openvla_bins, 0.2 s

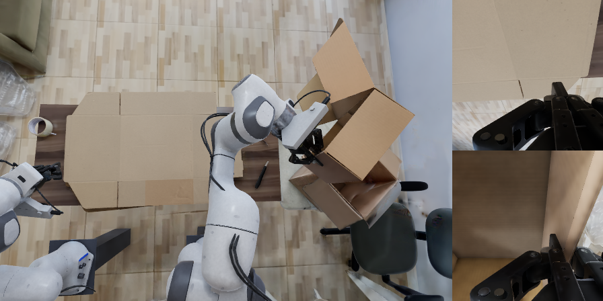R 287 32 756, 72 61 32, -64 77 -3, 10. L -593 54 872, 1 -29 96, -99 -11 -2, 0. Camera 1250, 10 -15 -98

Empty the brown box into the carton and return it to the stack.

108 124 131 135 109 126 0 128 128 128 128 128 128 0
